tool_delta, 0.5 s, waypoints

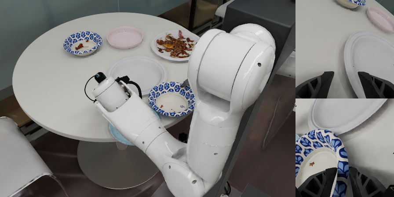R 141 723 778, -74 67 -3, 45 53 72, 14. L -141 702 747, -16 60 78, 77 -42 48, 33. Camera 764, 0 71 70, 100 0 0

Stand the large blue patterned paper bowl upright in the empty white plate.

R538474477500500500486 L500500500500500500499
